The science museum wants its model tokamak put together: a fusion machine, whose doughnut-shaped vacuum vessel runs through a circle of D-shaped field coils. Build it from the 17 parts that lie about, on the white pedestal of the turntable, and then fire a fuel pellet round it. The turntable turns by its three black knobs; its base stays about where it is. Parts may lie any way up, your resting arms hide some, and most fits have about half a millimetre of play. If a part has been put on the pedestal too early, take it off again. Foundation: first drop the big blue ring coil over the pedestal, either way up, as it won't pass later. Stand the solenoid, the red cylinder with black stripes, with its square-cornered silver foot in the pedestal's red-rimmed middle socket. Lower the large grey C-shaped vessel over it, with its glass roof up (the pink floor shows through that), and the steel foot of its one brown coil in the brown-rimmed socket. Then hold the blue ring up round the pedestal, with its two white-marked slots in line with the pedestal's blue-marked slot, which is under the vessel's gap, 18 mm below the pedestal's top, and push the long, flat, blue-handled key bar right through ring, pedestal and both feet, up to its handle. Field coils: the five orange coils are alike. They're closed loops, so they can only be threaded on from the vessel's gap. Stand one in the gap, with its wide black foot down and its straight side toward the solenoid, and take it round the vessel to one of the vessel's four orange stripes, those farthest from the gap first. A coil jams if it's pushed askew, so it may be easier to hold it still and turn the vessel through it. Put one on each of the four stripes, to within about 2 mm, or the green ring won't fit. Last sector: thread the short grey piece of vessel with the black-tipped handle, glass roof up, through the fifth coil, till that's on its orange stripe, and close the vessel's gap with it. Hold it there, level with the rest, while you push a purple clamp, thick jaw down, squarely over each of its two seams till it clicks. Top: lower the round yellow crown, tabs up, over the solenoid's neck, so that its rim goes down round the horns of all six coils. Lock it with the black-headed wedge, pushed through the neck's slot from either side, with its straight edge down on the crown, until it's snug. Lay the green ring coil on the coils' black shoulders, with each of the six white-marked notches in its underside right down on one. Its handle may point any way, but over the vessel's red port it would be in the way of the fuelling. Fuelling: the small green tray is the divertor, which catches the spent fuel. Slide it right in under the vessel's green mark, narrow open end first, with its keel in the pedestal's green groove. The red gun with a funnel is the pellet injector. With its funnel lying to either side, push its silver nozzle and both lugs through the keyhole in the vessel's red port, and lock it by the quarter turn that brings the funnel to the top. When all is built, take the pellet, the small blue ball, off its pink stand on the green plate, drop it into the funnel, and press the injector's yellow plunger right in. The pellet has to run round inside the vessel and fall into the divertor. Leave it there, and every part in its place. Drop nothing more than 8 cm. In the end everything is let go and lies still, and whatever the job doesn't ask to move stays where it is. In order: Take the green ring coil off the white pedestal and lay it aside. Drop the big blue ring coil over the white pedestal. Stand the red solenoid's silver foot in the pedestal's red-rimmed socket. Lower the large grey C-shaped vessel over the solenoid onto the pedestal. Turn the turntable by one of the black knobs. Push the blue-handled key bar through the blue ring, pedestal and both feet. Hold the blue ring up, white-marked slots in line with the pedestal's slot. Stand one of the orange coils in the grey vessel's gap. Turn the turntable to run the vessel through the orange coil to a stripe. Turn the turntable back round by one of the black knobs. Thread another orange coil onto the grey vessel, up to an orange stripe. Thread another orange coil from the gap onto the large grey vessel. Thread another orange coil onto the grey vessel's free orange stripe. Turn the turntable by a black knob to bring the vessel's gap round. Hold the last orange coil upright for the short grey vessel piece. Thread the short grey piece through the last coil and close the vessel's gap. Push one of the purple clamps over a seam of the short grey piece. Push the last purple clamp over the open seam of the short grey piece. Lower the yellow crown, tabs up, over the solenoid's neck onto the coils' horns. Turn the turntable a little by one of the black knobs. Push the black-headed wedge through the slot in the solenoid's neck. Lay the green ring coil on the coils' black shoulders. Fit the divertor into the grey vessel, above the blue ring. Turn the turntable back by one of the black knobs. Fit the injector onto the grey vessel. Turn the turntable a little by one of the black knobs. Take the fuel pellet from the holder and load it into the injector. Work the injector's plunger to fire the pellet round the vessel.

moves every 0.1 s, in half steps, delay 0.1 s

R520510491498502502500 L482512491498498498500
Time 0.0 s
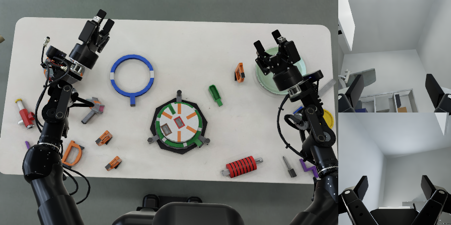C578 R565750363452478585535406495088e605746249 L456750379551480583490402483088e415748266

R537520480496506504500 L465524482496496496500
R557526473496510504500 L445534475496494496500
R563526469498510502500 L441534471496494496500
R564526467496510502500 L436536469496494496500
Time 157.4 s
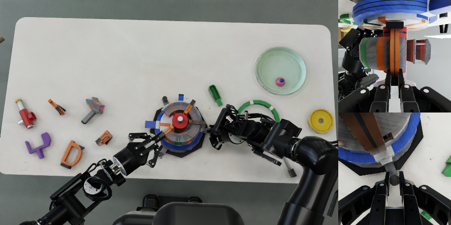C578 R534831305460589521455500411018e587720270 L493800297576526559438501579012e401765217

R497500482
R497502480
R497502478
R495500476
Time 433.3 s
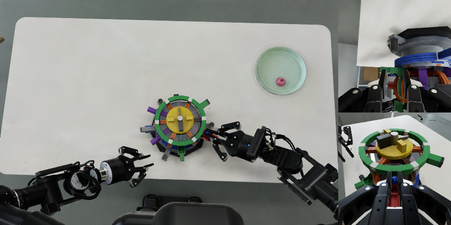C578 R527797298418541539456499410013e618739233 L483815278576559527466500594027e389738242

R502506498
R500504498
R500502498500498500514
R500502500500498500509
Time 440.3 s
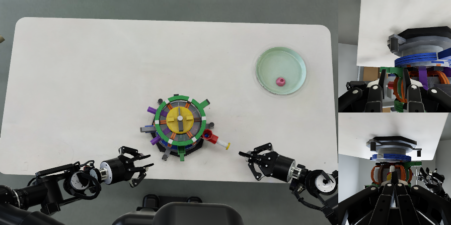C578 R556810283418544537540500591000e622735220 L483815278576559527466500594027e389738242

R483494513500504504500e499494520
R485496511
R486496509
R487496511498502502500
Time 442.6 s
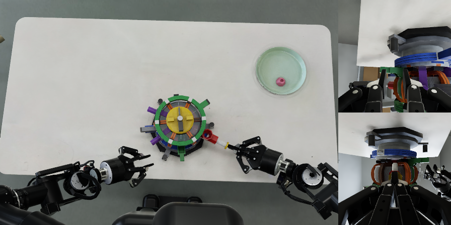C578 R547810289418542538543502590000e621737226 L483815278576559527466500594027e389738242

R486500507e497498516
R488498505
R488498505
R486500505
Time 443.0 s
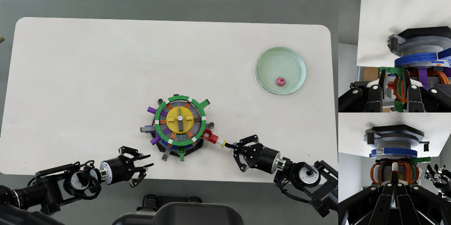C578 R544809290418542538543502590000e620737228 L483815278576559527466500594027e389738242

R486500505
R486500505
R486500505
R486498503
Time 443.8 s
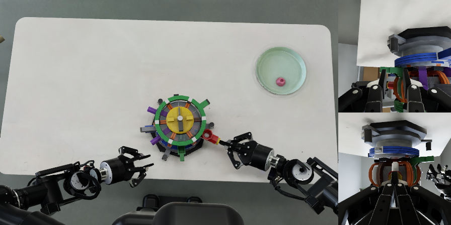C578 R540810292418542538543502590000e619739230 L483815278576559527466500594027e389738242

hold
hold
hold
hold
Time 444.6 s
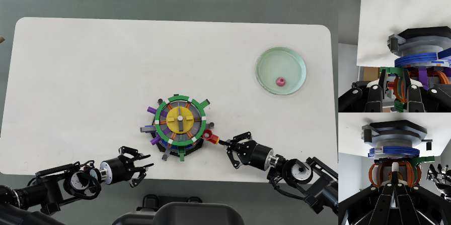C578 R540810292418542539543502590000e619739230 L483815278576559527466500594027e389738242

hold
R510498494
R519498489
R543500480
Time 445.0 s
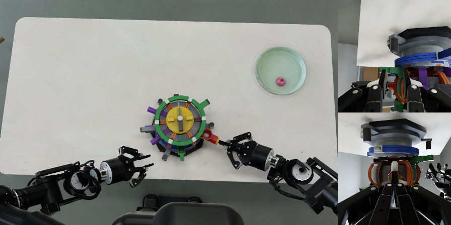C578 R541809291417541538543502590000e620738229 L483815278576559527466500594027e389738242

R557502475
R543506484
R535496486
R533486484
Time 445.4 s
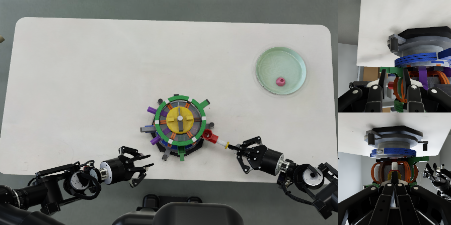C578 R548808288417541538543502590000e621735226 L483815278576559527466500594027e389738242

R535488486
R535474486500502498540
R537460482500502498540
R527474489500500498540
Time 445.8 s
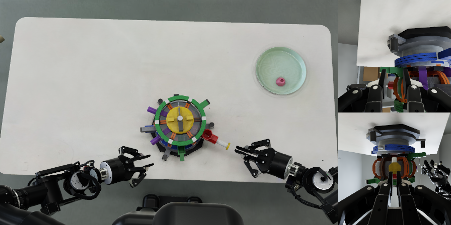C578 R554803285417541539543502590029e623730223 L483815278576559527466500594027e389738242

R514494495500500498531e502482502
R504500500500500498518
R506500500500500498508
R506500502
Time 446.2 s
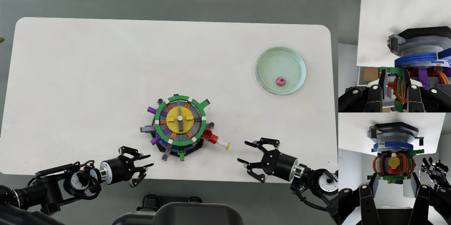C578 R555802284417541538543502590058e624726223 L483815278576559527466500594027e389738242

R506502500
hold
hold
hold
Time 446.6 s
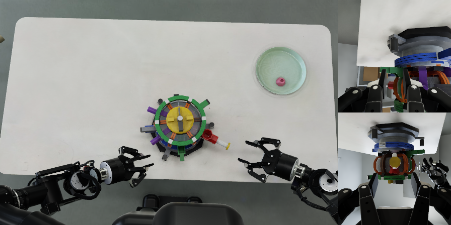C578 R556802284418541538543502590059e624726222 L483815278576559527466500594027e389738242

hold
hold
hold
hold
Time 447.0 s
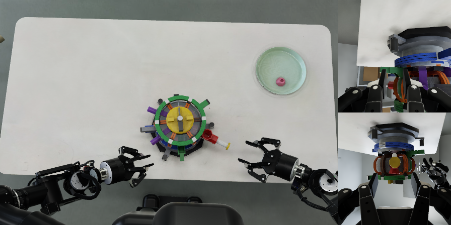C578 R556802284418541538543502590059e624726222 L483815278576559527466500594027e389738242

hold
hold
hold
hold
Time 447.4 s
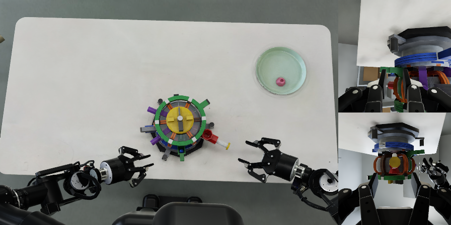C578 R556802284418541539543502590059e624726222 L483815278576559527466500594027e389738242

hold
hold
hold
hold
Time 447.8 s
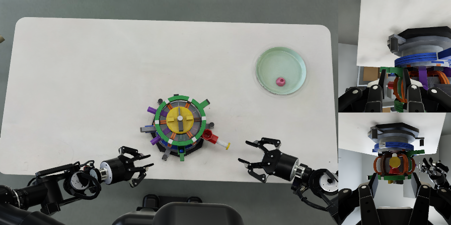C578 R556802284418541539543502590059e624726222 L483815278576559527466500594027e389738242

done
